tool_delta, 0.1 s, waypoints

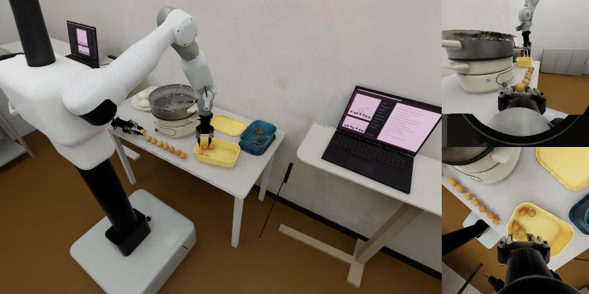R -89 810 896, -9 99 -13, 98 11 18, 48. L -474 865 1073, 93 31 -22, -23 0 -97, 36. Camera 913, 0 68 74, 100 0 0

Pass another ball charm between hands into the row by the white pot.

R497509502500499499501 L483500504500500500489
